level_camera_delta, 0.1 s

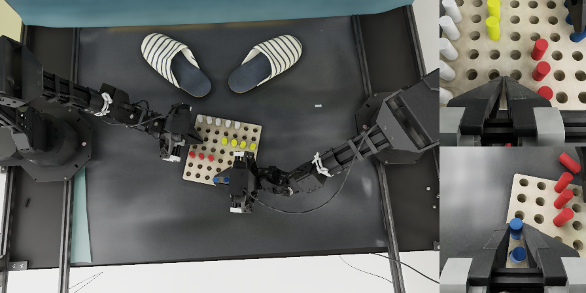R -8 833 96, -81 58 11, 5 -12 99, 12. L -60 846 205, 74 66 -14, -19 0 -98, 0. Camera 875, 0 98 22, 100 0 0

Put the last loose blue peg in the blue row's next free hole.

R502502502500501500488 L497504499500501502500
